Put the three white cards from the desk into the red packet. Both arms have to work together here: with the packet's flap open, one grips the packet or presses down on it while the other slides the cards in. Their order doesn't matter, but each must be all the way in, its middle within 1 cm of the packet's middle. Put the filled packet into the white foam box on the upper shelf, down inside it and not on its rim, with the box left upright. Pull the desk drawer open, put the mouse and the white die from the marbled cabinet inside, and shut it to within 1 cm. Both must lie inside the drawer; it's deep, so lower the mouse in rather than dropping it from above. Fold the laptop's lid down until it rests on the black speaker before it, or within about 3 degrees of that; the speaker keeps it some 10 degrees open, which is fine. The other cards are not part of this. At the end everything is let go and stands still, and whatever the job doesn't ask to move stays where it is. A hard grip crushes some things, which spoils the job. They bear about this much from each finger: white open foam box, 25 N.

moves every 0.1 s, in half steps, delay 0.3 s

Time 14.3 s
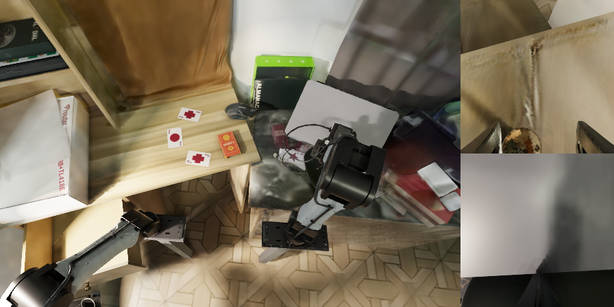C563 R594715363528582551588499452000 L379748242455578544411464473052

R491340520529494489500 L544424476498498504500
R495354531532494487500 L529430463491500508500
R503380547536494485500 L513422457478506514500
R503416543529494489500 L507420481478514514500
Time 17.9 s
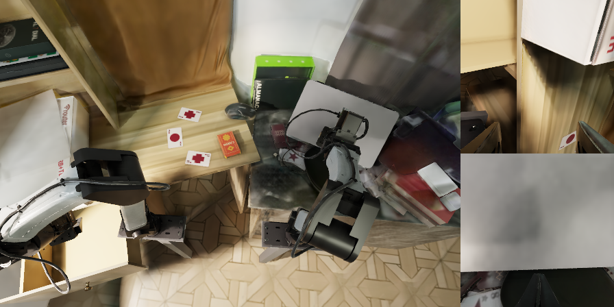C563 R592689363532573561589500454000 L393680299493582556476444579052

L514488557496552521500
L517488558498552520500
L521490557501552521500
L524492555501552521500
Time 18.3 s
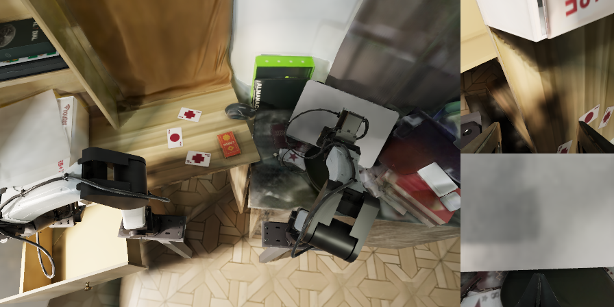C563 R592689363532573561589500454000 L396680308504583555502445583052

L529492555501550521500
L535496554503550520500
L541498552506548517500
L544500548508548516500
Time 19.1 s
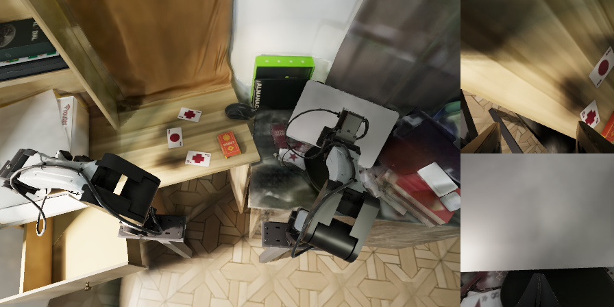C563 R592689363532573561589500454000 L407680326523584549551447567054

L557496554521544511500
L558496553520544509500
L560496552520542509505
L561496550519542507505
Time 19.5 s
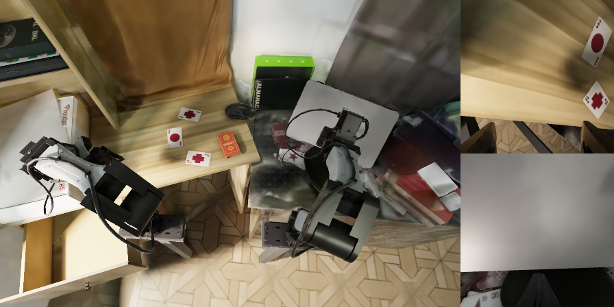C563 R592689363532573561589500454000 L416681333529583547570448549058

L561496550518540506505
L561496550518538506500
L562498549516538504500
L563498546515538502500
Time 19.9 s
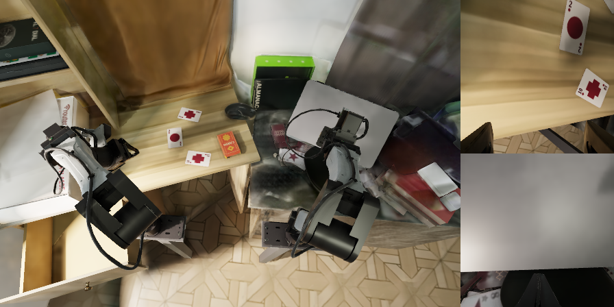C563 R592689363532573561589500454000 L425682341536582544583450525063

L563500546513540502500
L563504546513540502500
L560502548513540502507
L557498547514540503506
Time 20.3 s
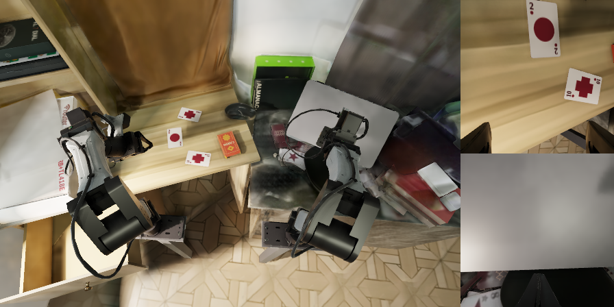C563 R592689363532573561589500454000 L434683349541581541589454502065

L556494550515542505505
L554486558520544506500
L554482561522544510500
L554484561522544510500
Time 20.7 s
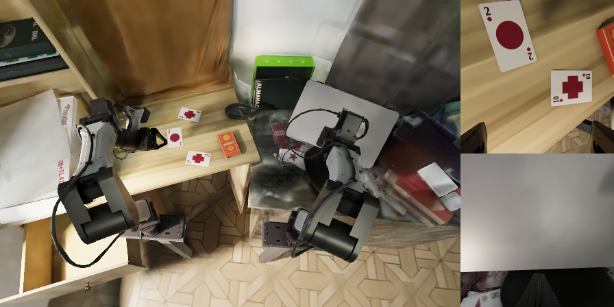C563 R592689363532573561589500454000 L444686355549581533587455482071

L553486559522544510505
L551486560522544510505
L551488560522546510505
L553486564522546510500
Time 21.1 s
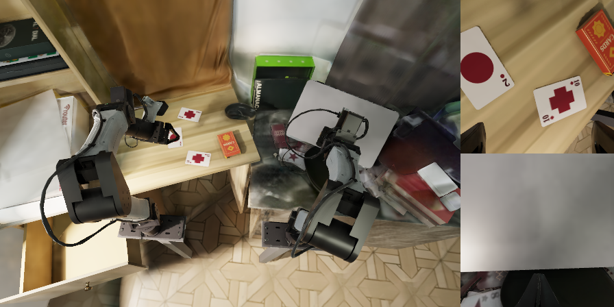C563 R592689363532573561589500454000 L453687363553581527582460460074

L555488563522546510500
L555488563522546510500
L555490560522548510505
L554490558522548510505
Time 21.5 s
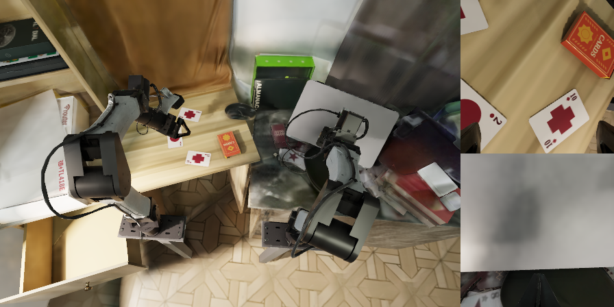C563 R592689363532573561589500454000 L461687370555582519572465440079

L555492555521548508505
L555492555521548508500
L556494557521548508500
L558494556521550508500
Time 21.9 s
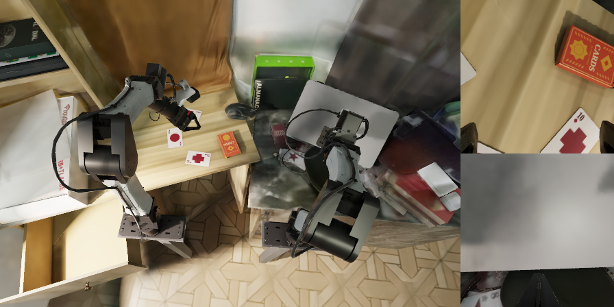C563 R592689363532573561589500454000 L470688379555583512558473423084

L558494556521550508505
L558494556523550507505
L558496556523548507500
L559496555520548506500
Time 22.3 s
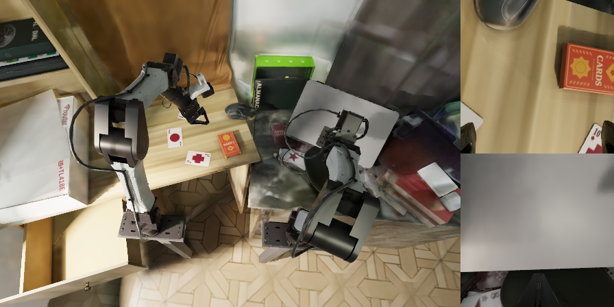C563 R592689363532573561589500454000 L479689387553585503539479410087

L541496541516536504500
L537498538518534503500
L534496536515532502500
L540496539515532502500
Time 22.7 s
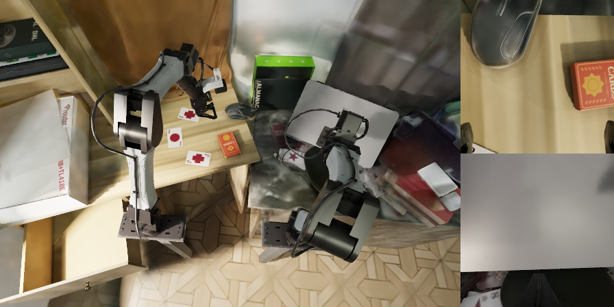C563 R592689363532573561589500454000 L487689394550587498519487403089

L533498527513524502500
L528498523512522500507
L524494520510520501507
L523496523510520501500
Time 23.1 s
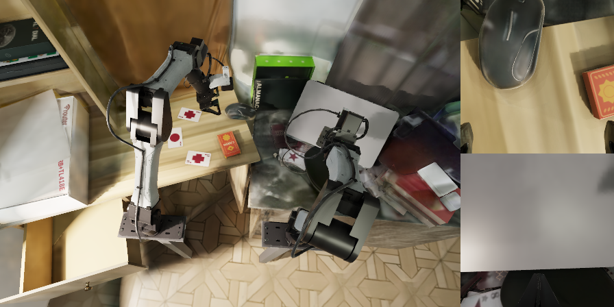C563 R592689363532573561589500454000 L491690399547588495506491401089

L524500520509518499500
L525502518509518499500
L524500516509516499500
L524498516507516500500
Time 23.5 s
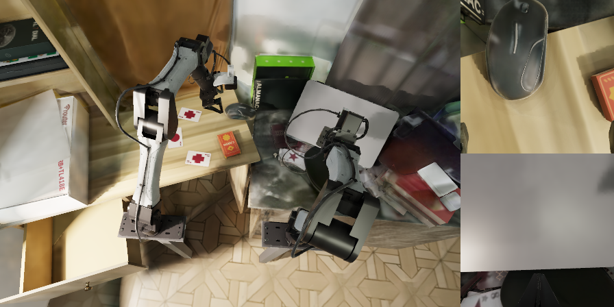C563 R592689363532573561589500454000 L494690401546589494499493400096

L520498514507514500500
L514500512506510499500
L511500507505508497500
L510498505505506497500
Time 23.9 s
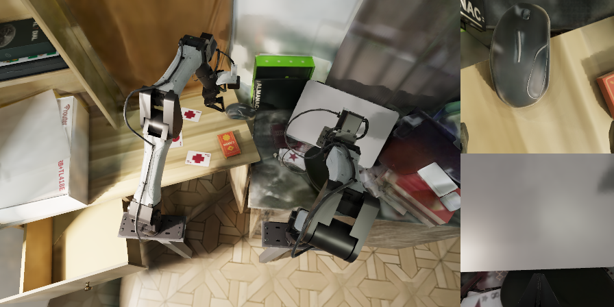C563 R592689363532573561589500454000 L496690403544589493493495400096

L509498504503506498500
L508498502503506498500
L509498504
L507500500
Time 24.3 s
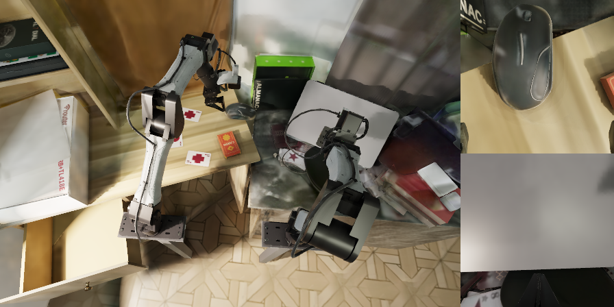C563 R592689363532573561589500454000 L496690403544590493492496400096

L504500500
hold
hold
hold
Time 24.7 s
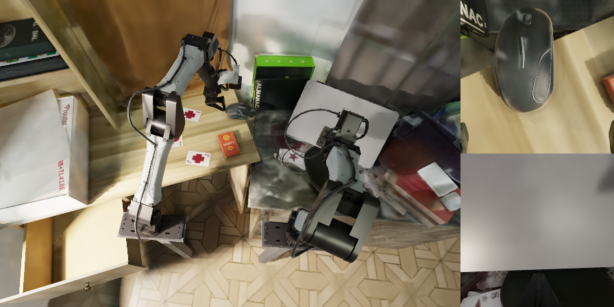C563 R592689363532573561589500454000 L497690404544589493490497401096

L515518505
L527536509
L537554510
L537560508
L533562501496496500500
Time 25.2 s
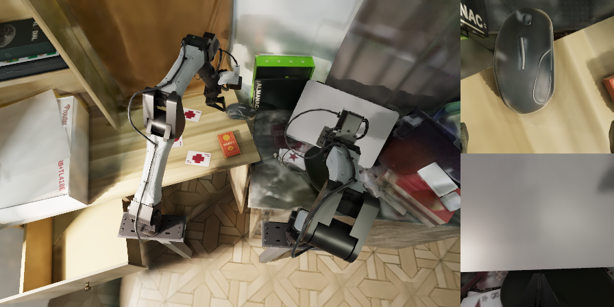C563 R592689363532573561589500454000 L498692405544589493489498401096

L527568495491494501500
L523576488489494502500
L524578485490494504500
L519568486490494504500
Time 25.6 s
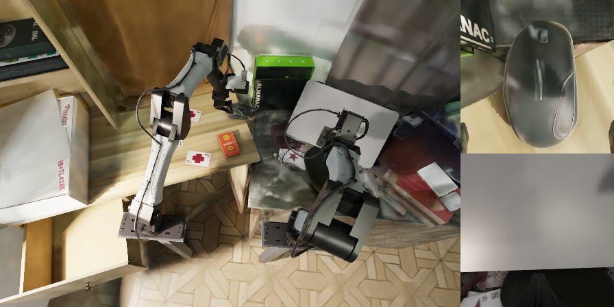C563 R592689363532573561589500454000 L505700407546589495487501401096

L516554488490494504500
L506538491490494504500
L499526494492494502500
L496514498495496503500
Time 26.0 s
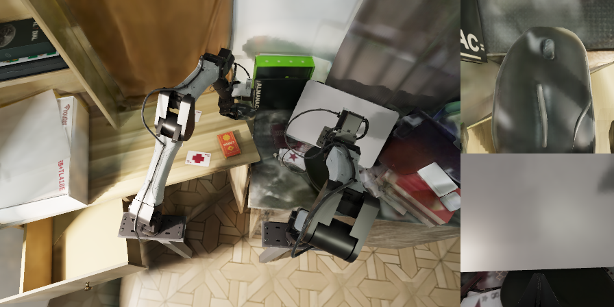C563 R592689363532573561589500454000 L510709406546589494488500401096

L497506499
L497504499498496501493
L497504499498496501493
L497502499498496501486
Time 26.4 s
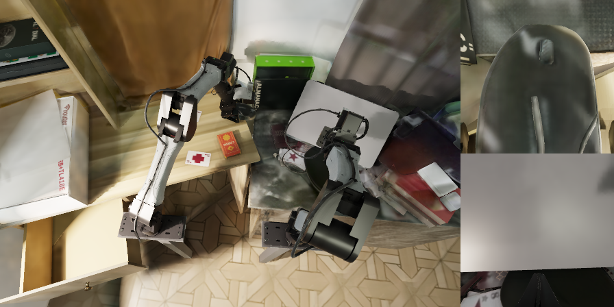C563 R592689363532573561589500454000 L510711406545589492488497401096

L497504499498498501486
L497504499500498500486
L497502499500500500486
L496502498498500501486
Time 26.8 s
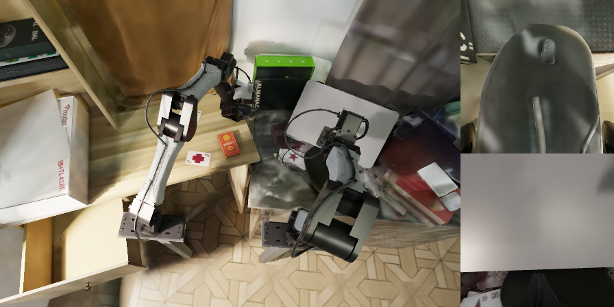C563 R592689363532573561589500454000 L510711406545589492489497401078

L495500496498500501486
L495500496498500501493
L495500496498500501493
L476468491498500501493
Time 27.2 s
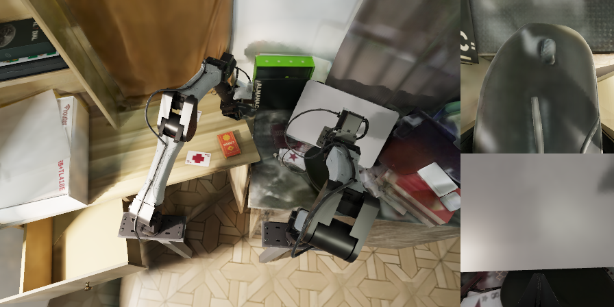C563 R592689363532573561589500454000 L510712406545589493490497401071

L455434488
L439412469
L429390473511500495490
L428374467516502495490
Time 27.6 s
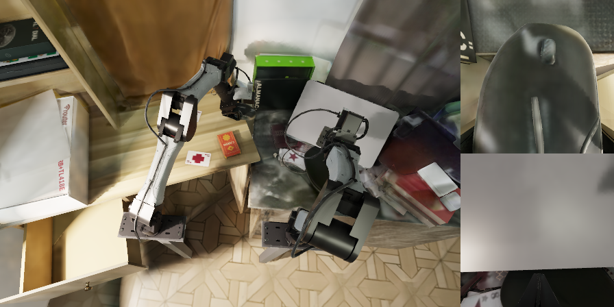C563 R592689363532573561589500454000 L508711403543589488490492401071

L431368465519504493490
L434376461517504494490
L431388456515504493490
L430394454513504494490
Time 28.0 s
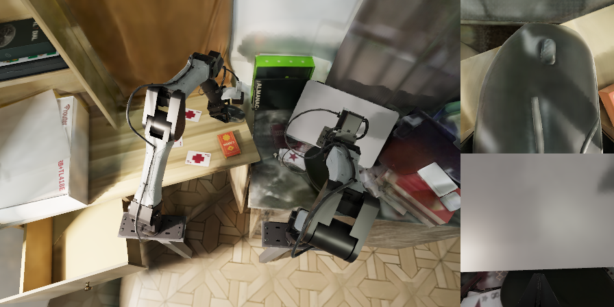C563 R592689363532573561589500454000 L496699395543590488491491401071

L430394454515504493490
L457418475515504493490
L481442493516506492490
L498466501513506494490
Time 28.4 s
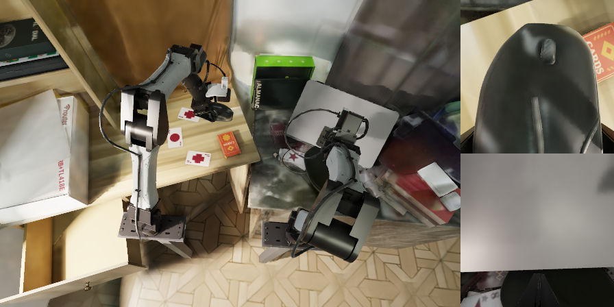C563 R592689363532573561589500454000 L484686386542590488492490401071

L503476501509504495490
L502472503509502495490
L502472503509502495490
L502472503509502495490
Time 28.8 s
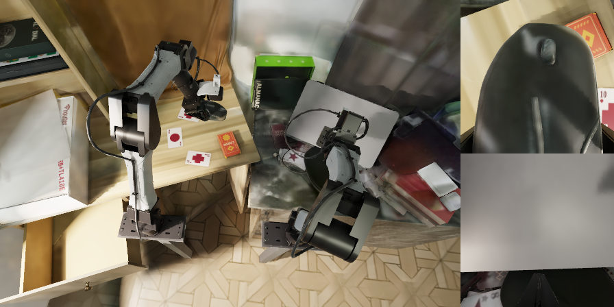C563 R592689363532573561589500454000 L481682384543590489491493401071

L502474503509502495490
L502482503507500496490
L502490503
L501498502
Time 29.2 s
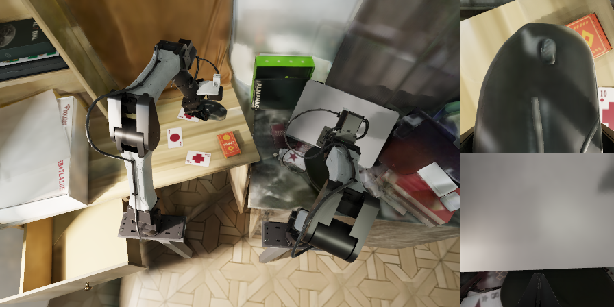C563 R592689363532573561589500454000 L481680384543590491489495401071

hold
hold
hold
hold
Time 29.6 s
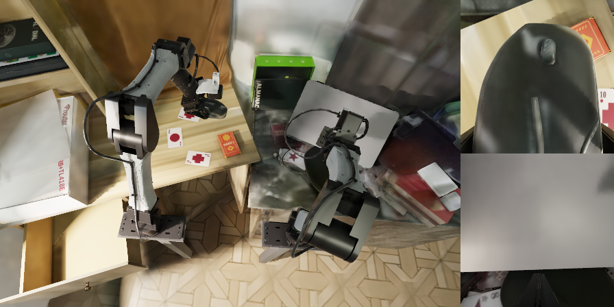C563 R592689363532573561589500454000 L481679384545589492489497401071

L481502488498484501490
L462502472497470502490
L447498455494458501490
L444496454495452503490
L444500454493450504490
L441508454490450506490
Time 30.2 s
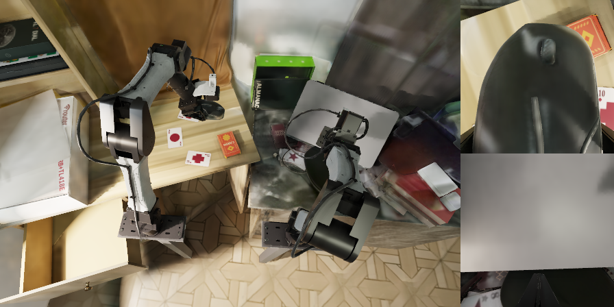C563 R592689363532573561589500454000 L477679381546589498500498400071

L438512456488448507490
L436512457488448507490
L436512457491448508490
L436512457491448508490
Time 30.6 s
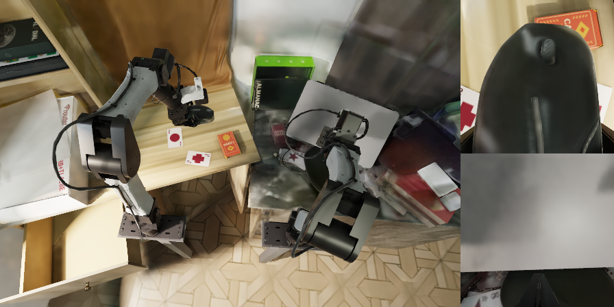C563 R592689363532573561589500454000 L468677373545589509524497403071

L436514457491448508490
L436514460489446509490
L435516458489448509490
L435516458491448508490
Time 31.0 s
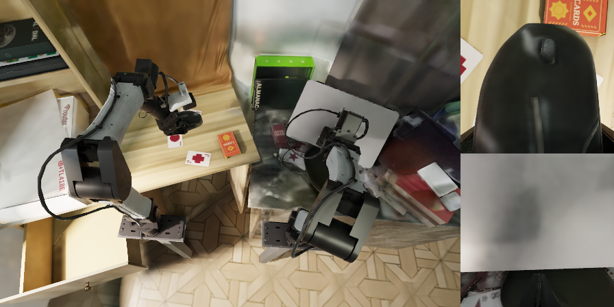C563 R592689363532573561589500454000 L459676365541589518548496413071

L435516458491448508490
L435516458491448508490
L435516458488448507490
L432516455488448507490
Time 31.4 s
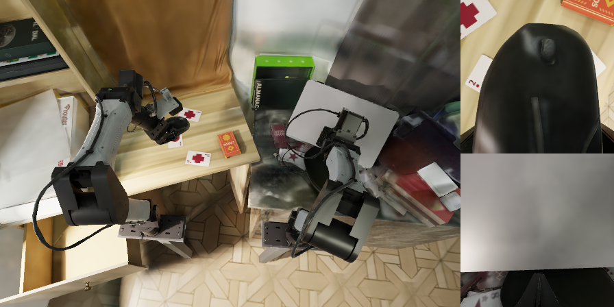C563 R592689363532573561589500454000 L450676358534590527569495428071

L433518452485448507490
L435518451485448507490
L435518451487448506490
L434518449487450506490
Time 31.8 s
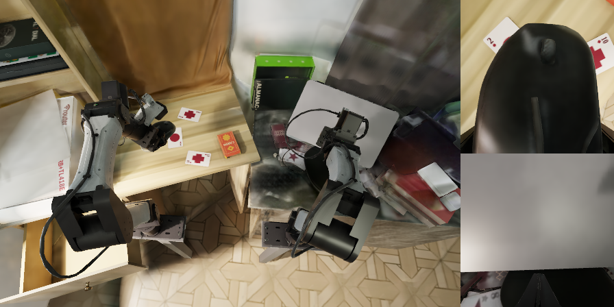C563 R592689363532573561589500454000 L440676352525591534586495449071

L434518449487450506490
L435518448485450507490
L435518448485450507490
L435518448484452505490
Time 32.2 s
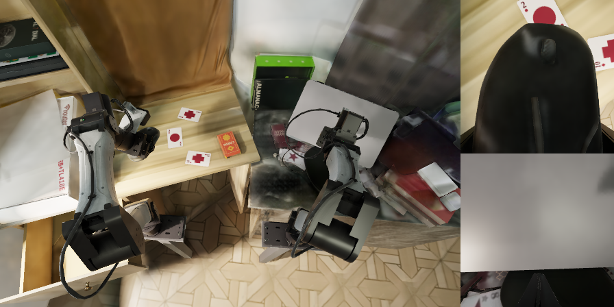C563 R592689363532573561589500454000 L431676345515591538596495474071

L434518446486452504490
L436518445486452504490
L440518443486452504490
L441518445485452502490
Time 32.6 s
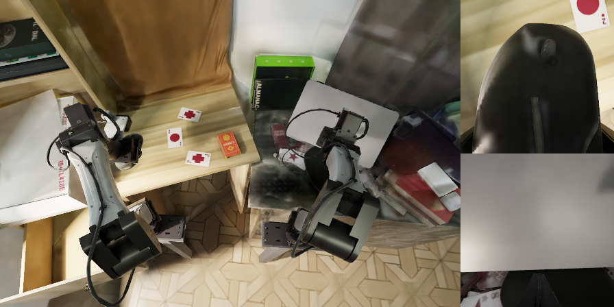C563 R592689363532573561589500454000 L421676338504592539600496500071

L441518442484452500490
L443518441484450500490
L446516439484448500490
L450516437484448500490
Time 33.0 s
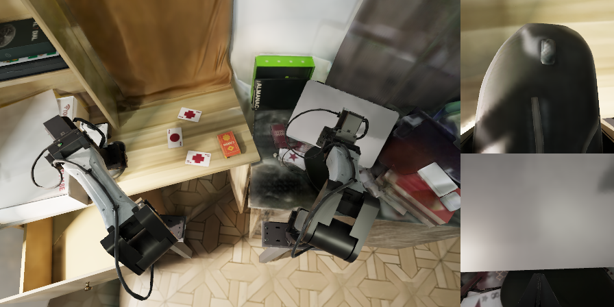C563 R592689363532573561589500454000 L411676331492592537596497526071

L452516433486446499490
L453516430487446498490
L459516429490446499490
L462516430490446499490
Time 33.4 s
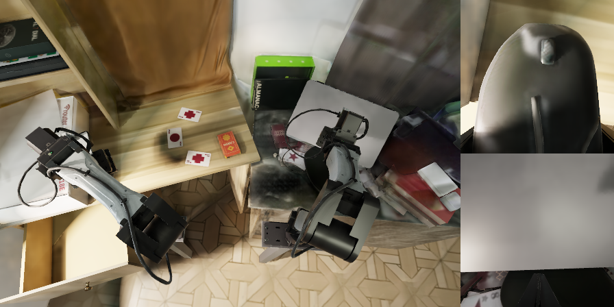C563 R592689363532573561589500454000 L403676323482593532586499552071

L467514431490448499490
L468514433490446499490
L475516433492446498490
L478516434492444498490
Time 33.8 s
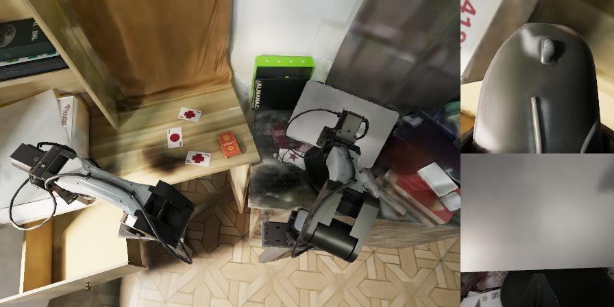C563 R592689363532573561589500454000 L397676313473593526567499574071

L483518433492444498490
L485518434492446498490
L493522427491444496490
L498524419491444496490
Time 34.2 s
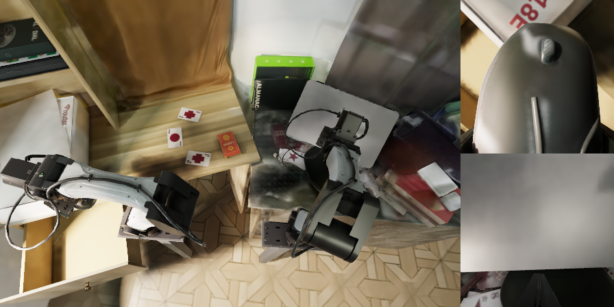C563 R592689363532573561589500454000 L394676305466592518545499589071

L501536422492444498490
L503544428492446498490
L499556440493452497490
L492566449495456496490
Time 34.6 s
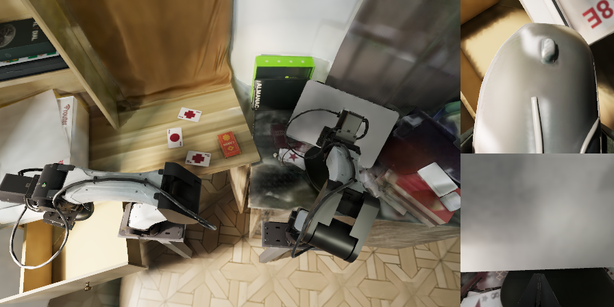C563 R592689363532573561589500454000 L392678295461592508518499598071

L484578458495462496490
L478586464495464496490
L477592467495466496490
L489574471495472491490
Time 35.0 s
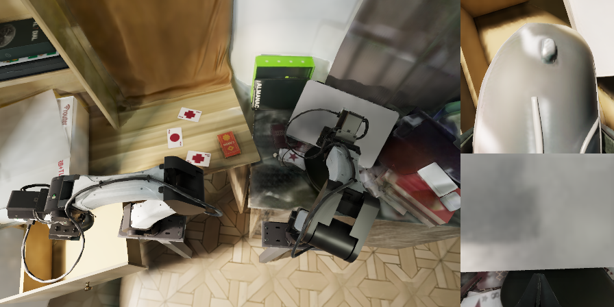C563 R592689363532573561589500454000 L389687289455590501497498600071

L493576474495476489490
L483578473493478493490
L481590472494478490490
L498578473494482487490
